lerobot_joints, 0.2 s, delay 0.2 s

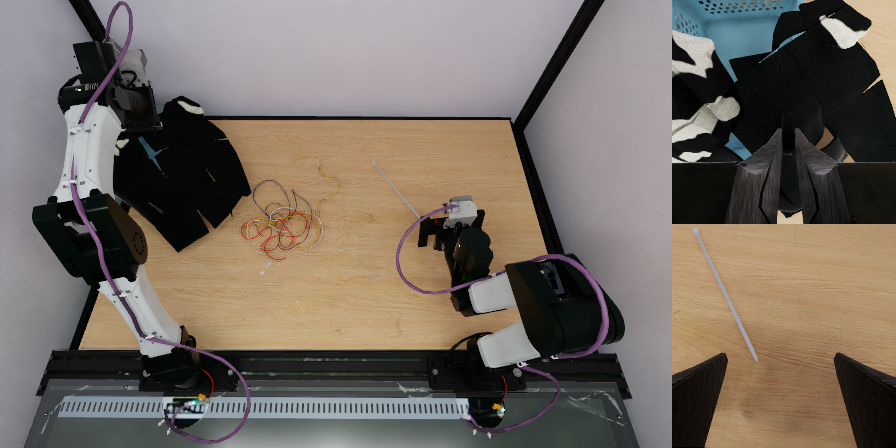R joints 11 88 9 66 7 -5, 345 -267 71, 98 5 -20, 7 -99 10, 89. L joints 14 114 115 -46 7 5, 506 409 233, 72 5 -69, 9 -100 1, 10. Camera -119 -3 849, 50 0 -86, 0 -100 0
{"right_j1.pos": 10.8, "right_j2.pos": 87.5, "right_j3.pos": 9.2, "right_j4.pos": 66.4, "right_j5.pos": 7.3, "right_j6.pos": -4.8, "right_grip.pos": 99, "left_j1.pos": 13.7, "left_j2.pos": 113.7, "left_j3.pos": 114.7, "left_j4.pos": -45.5, "left_j5.pos": 7.1, "left_j6.pos": 5.2, "left_grip.pos": 11}

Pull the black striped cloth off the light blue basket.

{"right_j1.pos": 10.8, "right_j2.pos": 87.5, "right_j3.pos": 9.2, "right_j4.pos": 66.4, "right_j5.pos": 7.3, "right_j6.pos": -4.8, "right_grip.pos": 99, "left_j1.pos": 19.9, "left_j2.pos": 99.4, "left_j3.pos": 106.2, "left_j4.pos": -49.9, "left_j5.pos": 17.5, "left_j6.pos": 15.0, "left_grip.pos": 0}
